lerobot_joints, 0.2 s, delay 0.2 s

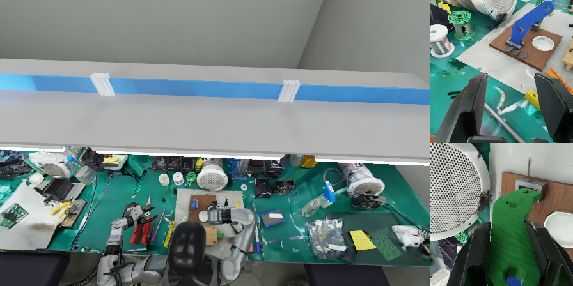R joints -112 -45 87 -27 -96 -75 31, 308 -55 134, 65 3 -76, -76 -5 -65, 27. L joints 20 74 28 1 -58 2 -67, 236 252 156, 55 -75 -37, -81 -59 0, 42. Camera -48 -66 1090, 64 3 -76, 7 -100 2
{"right_j1.pos": -112.0, "right_j2.pos": -45.1, "right_j3.pos": 87.2, "right_j4.pos": -26.8, "right_j5.pos": -96.3, "right_j6.pos": -75.0, "right_j7.pos": 30.8, "right_grip.pos": 33, "left_j1.pos": 19.6, "left_j2.pos": 74.2, "left_j3.pos": 27.7, "left_j4.pos": 1.1, "left_j5.pos": -57.8, "left_j6.pos": 1.6, "left_j7.pos": -66.6, "left_grip.pos": 52}

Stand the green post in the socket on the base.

{"right_j1.pos": -111.5, "right_j2.pos": -44.8, "right_j3.pos": 87.0, "right_j4.pos": -25.2, "right_j5.pos": -97.0, "right_j6.pos": -74.7, "right_j7.pos": 32.6, "right_grip.pos": 0, "left_j1.pos": 19.6, "left_j2.pos": 74.2, "left_j3.pos": 27.7, "left_j4.pos": 1.1, "left_j5.pos": -57.8, "left_j6.pos": 1.6, "left_j7.pos": -66.6, "left_grip.pos": 53}
